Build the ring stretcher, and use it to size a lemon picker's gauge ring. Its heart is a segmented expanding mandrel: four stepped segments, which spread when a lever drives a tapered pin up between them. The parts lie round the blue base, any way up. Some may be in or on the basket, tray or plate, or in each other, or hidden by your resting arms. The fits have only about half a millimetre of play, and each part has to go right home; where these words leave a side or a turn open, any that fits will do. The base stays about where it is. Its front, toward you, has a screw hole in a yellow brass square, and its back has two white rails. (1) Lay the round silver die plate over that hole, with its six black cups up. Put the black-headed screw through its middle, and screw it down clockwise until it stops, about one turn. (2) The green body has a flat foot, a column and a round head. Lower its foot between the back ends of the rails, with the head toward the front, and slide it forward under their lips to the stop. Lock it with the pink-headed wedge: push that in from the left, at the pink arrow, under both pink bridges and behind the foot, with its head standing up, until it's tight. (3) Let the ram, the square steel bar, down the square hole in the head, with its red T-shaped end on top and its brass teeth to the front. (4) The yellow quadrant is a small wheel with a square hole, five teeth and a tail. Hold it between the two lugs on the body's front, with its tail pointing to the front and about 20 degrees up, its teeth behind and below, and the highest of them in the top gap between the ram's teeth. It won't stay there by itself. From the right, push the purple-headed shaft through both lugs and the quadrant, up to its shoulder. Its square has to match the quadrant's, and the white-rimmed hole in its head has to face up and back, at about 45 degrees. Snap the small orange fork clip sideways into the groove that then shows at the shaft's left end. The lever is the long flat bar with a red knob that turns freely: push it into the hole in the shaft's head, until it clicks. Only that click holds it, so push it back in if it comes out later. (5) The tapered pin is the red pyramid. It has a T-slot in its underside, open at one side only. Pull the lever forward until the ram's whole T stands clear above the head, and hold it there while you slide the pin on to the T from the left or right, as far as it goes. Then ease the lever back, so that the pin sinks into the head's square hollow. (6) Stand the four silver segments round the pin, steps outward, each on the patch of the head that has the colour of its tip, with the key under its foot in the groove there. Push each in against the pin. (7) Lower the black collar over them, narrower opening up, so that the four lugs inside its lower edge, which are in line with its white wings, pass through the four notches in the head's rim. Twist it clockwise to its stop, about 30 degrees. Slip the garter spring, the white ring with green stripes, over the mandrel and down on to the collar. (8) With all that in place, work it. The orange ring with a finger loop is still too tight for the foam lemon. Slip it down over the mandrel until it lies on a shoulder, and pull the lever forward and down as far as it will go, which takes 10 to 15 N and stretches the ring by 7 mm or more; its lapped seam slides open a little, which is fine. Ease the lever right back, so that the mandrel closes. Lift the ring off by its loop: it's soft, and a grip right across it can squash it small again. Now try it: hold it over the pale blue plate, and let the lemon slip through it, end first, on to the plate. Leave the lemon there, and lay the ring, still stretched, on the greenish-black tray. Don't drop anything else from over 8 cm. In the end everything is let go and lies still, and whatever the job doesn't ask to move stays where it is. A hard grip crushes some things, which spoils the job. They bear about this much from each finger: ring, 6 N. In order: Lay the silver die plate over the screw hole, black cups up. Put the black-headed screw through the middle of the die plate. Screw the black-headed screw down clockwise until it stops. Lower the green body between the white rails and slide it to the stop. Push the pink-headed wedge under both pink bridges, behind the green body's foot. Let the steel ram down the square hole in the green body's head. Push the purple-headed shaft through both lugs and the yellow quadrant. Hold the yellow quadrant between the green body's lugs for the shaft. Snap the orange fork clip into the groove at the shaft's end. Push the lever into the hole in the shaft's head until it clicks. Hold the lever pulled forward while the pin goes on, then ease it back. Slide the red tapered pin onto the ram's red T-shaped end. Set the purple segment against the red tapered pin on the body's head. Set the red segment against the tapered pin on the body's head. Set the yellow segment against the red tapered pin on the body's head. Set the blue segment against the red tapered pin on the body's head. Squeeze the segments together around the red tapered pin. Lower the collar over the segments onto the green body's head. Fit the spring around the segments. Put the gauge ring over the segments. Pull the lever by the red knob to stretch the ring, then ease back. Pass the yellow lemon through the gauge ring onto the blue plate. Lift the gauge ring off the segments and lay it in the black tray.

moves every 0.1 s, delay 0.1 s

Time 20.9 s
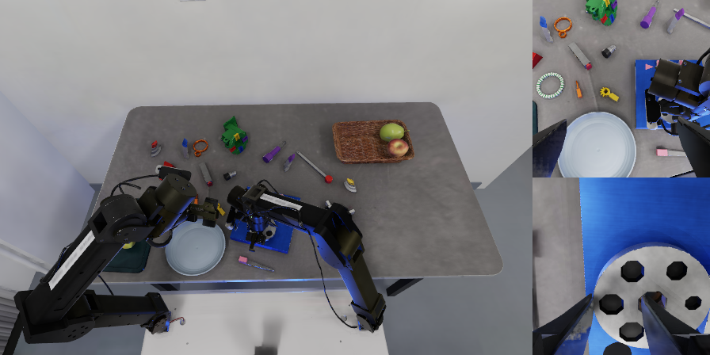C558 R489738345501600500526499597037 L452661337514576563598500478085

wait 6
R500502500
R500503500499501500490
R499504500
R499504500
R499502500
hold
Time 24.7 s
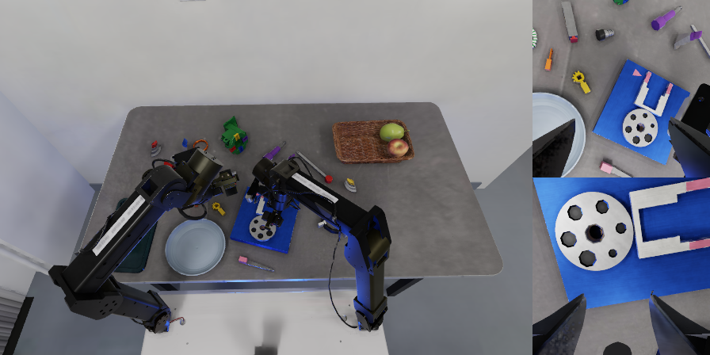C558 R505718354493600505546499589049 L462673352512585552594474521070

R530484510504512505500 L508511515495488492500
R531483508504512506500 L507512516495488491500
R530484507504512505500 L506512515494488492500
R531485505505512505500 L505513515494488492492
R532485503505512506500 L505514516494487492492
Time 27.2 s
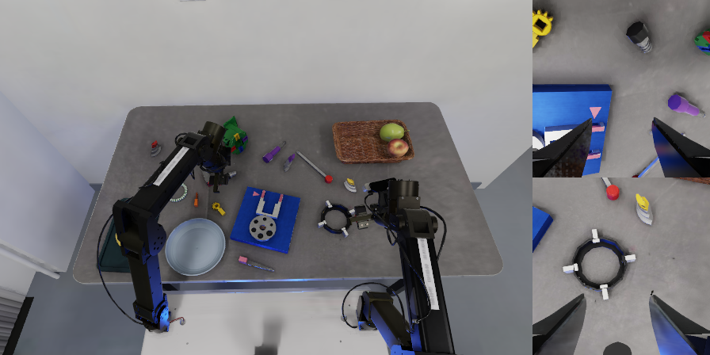C558 R566696345491584554598499519049 L462710390522593529503470595046

R501497502 L492527518491481491500
R501497502 L491526517491481491500
R501497502 L490526517491481491500
R501497502 L489527515491482491500
R501498502 L491524513492484492500
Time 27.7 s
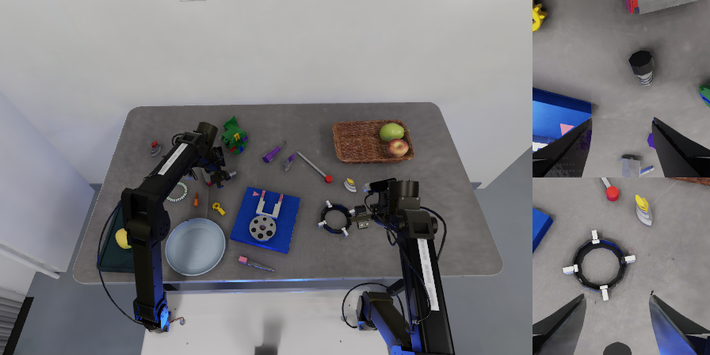C558 R566696345491583555598499518049 L457722398526593524471484594046

R501498501 L494519509493488494500
L495516506494490495500
L495513505495492495500
L495513504495493496500
L496513503495494497500
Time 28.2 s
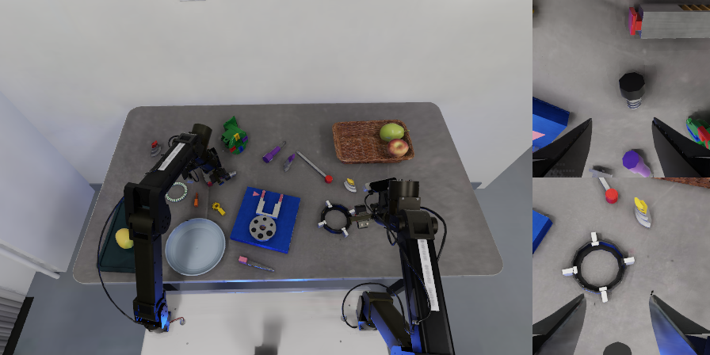C558 R566696346491583555598499518049 L453729402530593522454494589046

L497511502496495497500
L498508502497496497500
L497509502497495498500
L497511500496495498500
L497511500496496498500
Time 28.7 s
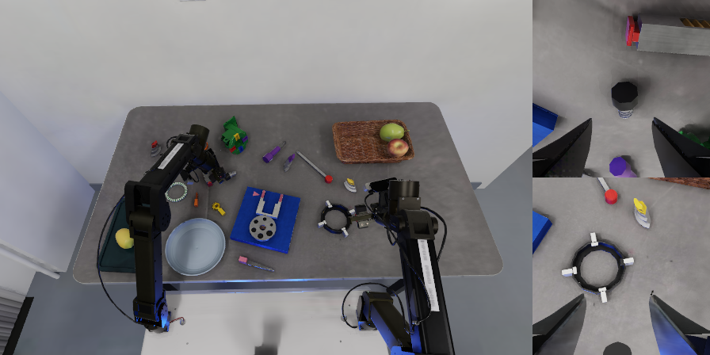C558 R566696346491583555598498518049 L452732404532592522447498585046

L498509499496498498500
L499506498497499499500
L501504498
L501503497
L500503497
L501504497
L501504497
L500503498
L501503497
L501503497
L500503497
L501503497
L501503497
L501503497
L500503497
L500503497
L501503498
L501503497
L500503498
L500503498
L500503497
L500503497
L500504497
L501504497
L500504497
L503509500
L506515502
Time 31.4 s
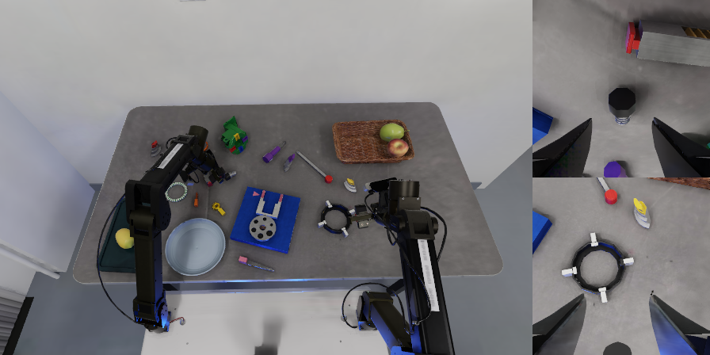C558 R566695346491583555598498518049 L451734405532592522445500583046

L508521504
L509523505
L508522505
L507521504
L505516503
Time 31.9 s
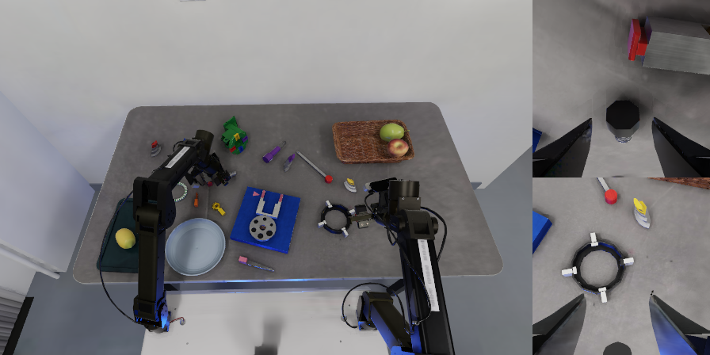C558 R566695346491583555598498518049 L454742407533592521445501583046

L504513501
L502509500
L501506499
L500505498499500500460
L500504498499500500460
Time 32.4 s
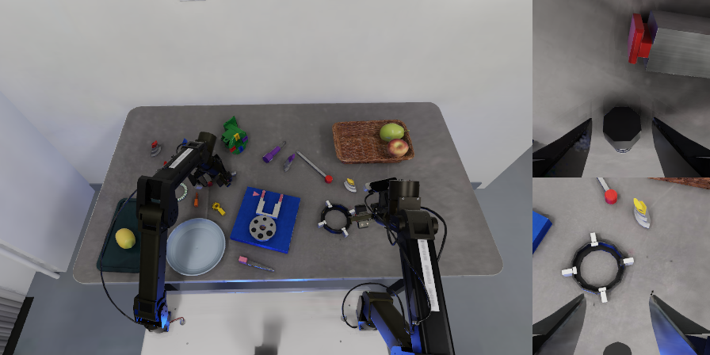C558 R566695346491583555598498518049 L456745408533592521445501583039

L500504498499500500468
L500503498499500500474
L500503498499500500474
L500503498499500501474
L500496498
L499489498
L499478499
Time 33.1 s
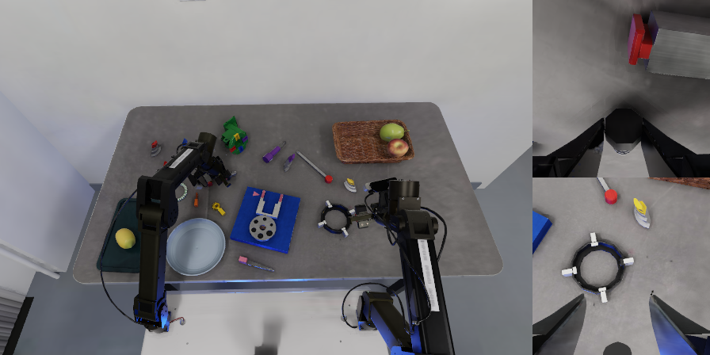C558 R566695346491583555598498518049 L456745408533592521445501583027

L499470499
L499475499
L499485497
L500495497
L500497498
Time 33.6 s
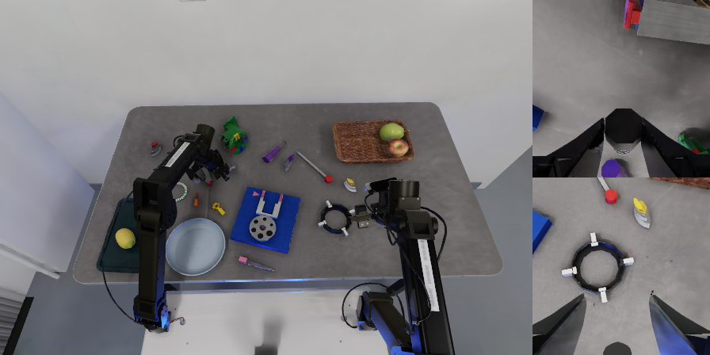C558 R566695346491583555598498518049 L456736408533592521445500583027

L500498499
hold
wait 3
L504499494499503503490
L509499489499506507490
L516498482499510511490
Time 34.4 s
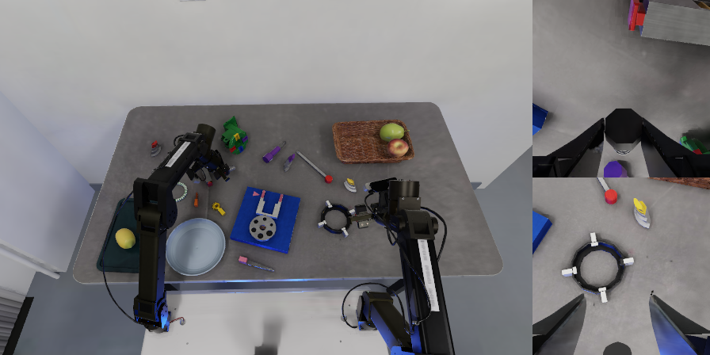C558 R566695346491583555598498518049 L456735407531593520446500584027

L519497477500512514490
L517495475500513516490
L514494476501514517490
L511494476501514517490
L510493477501514517490
